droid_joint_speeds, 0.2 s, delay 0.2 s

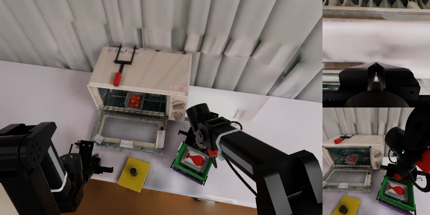R joints 25 110 66 -30 11 37, 368 -105 80, 31 -8 -95, 22 98 -1, 38. L joints 9 116 6 70 9 8, 284 273 22, 74 -1 -67, 0 100 -1, 0. Camera 47 -2 793, 53 8 -84, 14 -99 0

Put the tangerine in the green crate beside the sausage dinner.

[0.00, 0.01, 0.00, 0.00, 0.00, 0.00, 0.36, 0.00, 0.00, 0.00, 0.00, 0.00, 0.00, 1.00]
